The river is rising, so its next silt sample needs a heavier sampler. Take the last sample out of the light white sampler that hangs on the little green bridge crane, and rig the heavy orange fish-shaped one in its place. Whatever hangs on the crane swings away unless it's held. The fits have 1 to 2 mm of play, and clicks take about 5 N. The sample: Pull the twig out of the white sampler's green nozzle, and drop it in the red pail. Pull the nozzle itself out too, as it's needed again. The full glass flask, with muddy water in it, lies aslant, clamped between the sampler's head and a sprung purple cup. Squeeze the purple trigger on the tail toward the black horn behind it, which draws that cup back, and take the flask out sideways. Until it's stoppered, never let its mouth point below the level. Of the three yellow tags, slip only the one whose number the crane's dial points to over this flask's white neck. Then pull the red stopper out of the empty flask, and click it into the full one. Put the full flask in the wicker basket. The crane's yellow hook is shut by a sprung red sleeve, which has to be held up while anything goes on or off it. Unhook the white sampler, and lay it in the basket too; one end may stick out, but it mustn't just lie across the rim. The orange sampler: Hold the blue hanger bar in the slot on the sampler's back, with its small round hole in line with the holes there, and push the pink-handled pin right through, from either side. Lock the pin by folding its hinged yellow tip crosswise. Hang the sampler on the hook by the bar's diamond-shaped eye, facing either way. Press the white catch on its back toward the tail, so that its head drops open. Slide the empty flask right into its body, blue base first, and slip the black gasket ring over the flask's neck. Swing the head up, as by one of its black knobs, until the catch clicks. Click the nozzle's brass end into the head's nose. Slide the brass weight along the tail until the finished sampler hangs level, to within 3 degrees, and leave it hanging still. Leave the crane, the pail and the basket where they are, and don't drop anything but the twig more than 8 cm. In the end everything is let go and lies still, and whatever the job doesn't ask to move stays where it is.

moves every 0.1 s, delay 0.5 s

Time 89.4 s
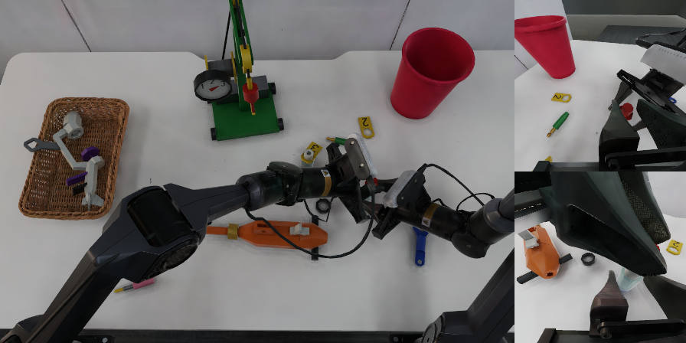C564 R558703338435552556565500576050 L560688337584550523526501404034

hold
R500500499500499500460 L500500500500500499466
R500500500500499500460 L500500500500500500466
R500500500500500500465 L500500500500501500482
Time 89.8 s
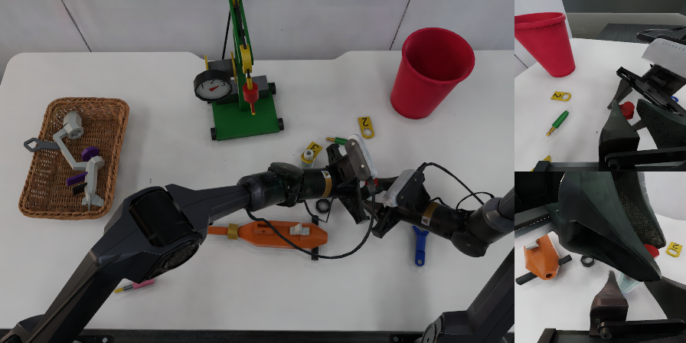C564 R557703338435551556565500576050 L560689337583551523527501404034

R501500500499500500472 L500501499499501500486
R501500499499500500472 L500501499499500500486
R501500500499500500472 L500501499499500499486
hold
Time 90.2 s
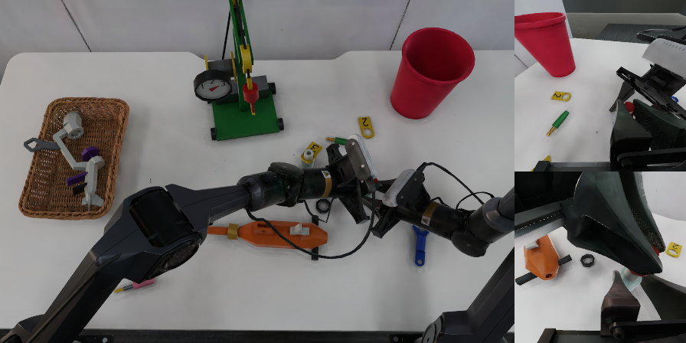C564 R557703339435551556565499576036 L560689337583551523527501404019

hold
R501502498 L502493500500501498490
R501504497498500499490 L504485500501501497490
R501506496 L506477501501501495490
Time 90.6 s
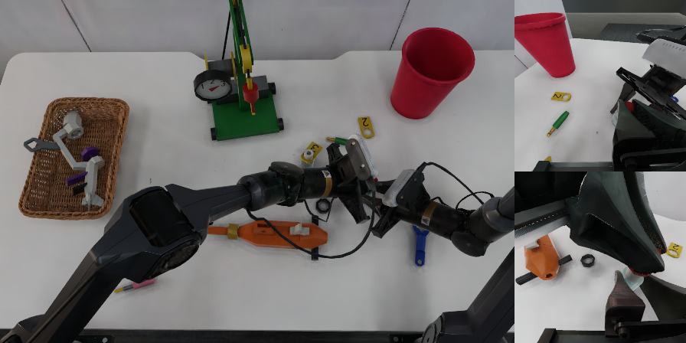C564 R557703339434551556565499576030 L560689337583551523527501404015

R501507495497500498490 L508470501502501494490
R501505496498500499490 L505468500502501496490
R500504497 L503466499501501498490
R500502499499500500490 L501466499501501499490
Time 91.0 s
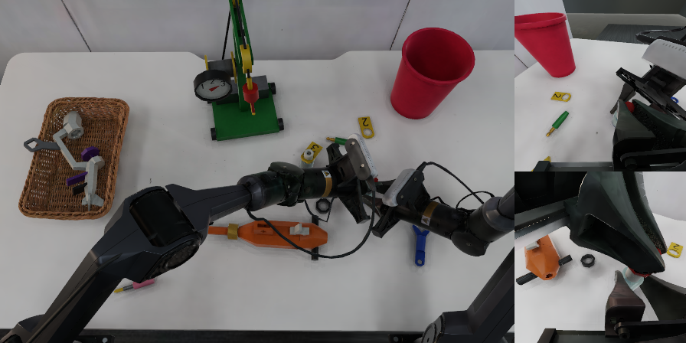C564 R557703339434551556565500576030 L561689337583550523527501404015

R500500500500500500490 L499470499500500500490
L499479500
L500488501
L500491502
L501491503
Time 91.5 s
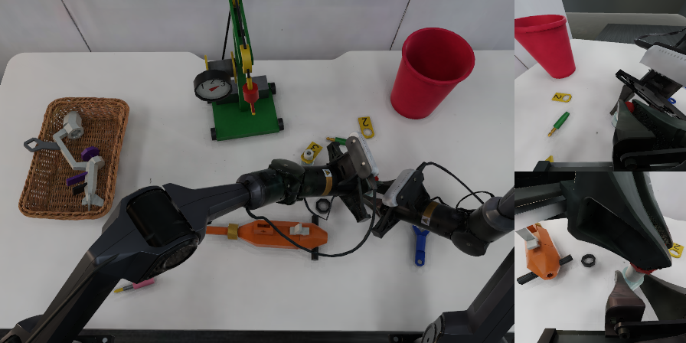C564 R557703338434551555564500577030 L560686337583551523526500403015

L501491502
L501491503
L501491502
L501494502
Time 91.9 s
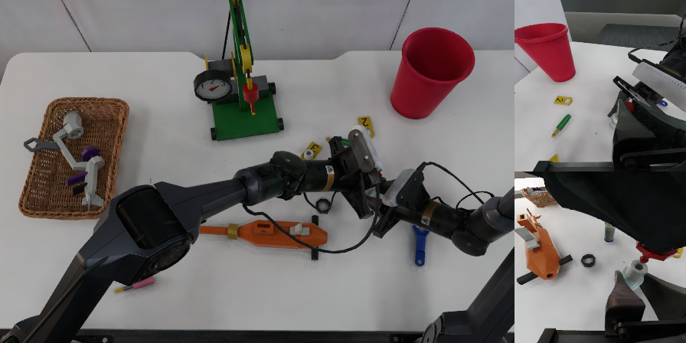C564 R557703338434551556564500577030 L560682336583551522525499403015

L500497501
hold
hold
hold
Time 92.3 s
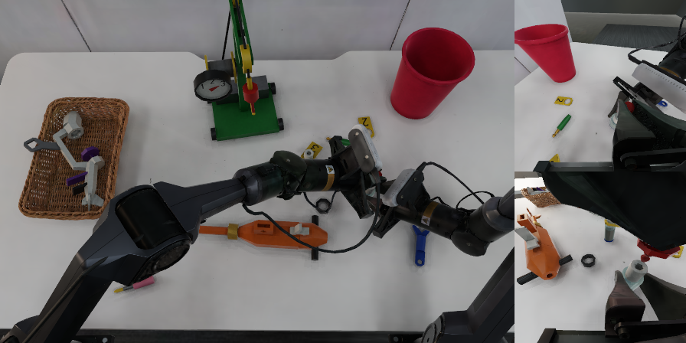C564 R557703338434551556564500577030 L560681336583551522526500403015

hold
R500500500500500500534 L493498505500499500490
R500500500500500500534 L486496509500497500490
R505496496500500500527 L470499520500494500490
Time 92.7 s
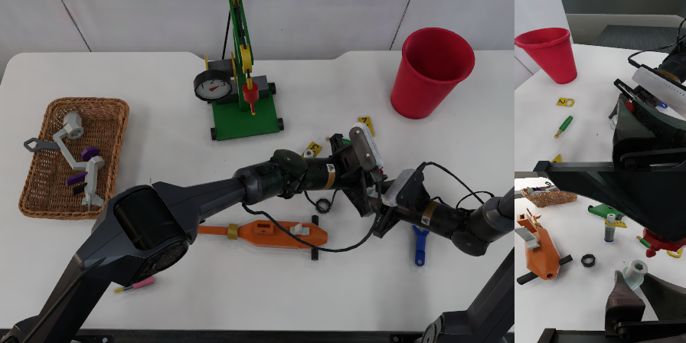C564 R557703338434551556564500577030 L561680337583550523526500403015

R510493491500500500507 L456503531500491501490
R516488486 L443506542499488501490
R519486482 L437506545499487500490
R517487481 L445504538499489499490
R514489482 L455503530500491499490
R507494488 L470503519500494499490
